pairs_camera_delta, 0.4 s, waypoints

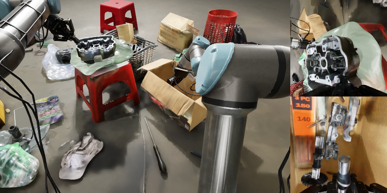R 136 -47 1041, -40 64 66, -68 27 -68, 28. L -321 -263 872, 68 49 55, -73 56 39, 0. Camera 759, 1 -75 -66

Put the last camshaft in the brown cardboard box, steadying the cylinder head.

R: position x=-7 y=+18 z=+14 rotation rx=-0.2 ry=+0.0 rz=-0.1 grip=-28 | L: position x=+1 y=+3 z=+1 rotation rx=-0.5 ry=-0.1 rz=+0.1 grip=-1
